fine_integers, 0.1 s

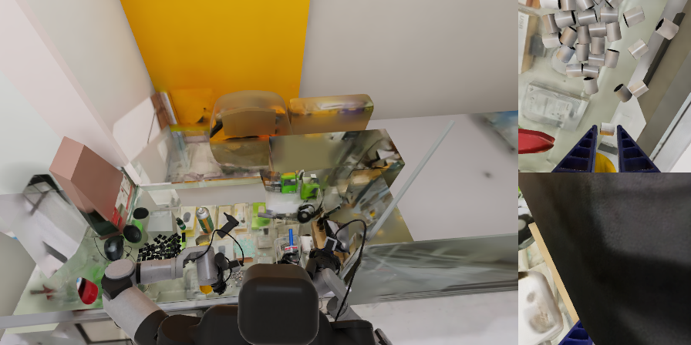R 380 -269 102, 72 -33 -61, -40 -91 1, 22. L 258 195 14, 4 -8 -100, -89 -46 0, 19. Camera -42 -3 1177, 62 3 -78, 2 -100 -2
38016,-26883,10188,26035,-5433,12750,2219,25755,19497,1390,26464,-16041,1131,1904

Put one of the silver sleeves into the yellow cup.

36033,-24638,11966,25089,-5338,14279,2246,25764,19507,1386,26461,-16025,1126,1992
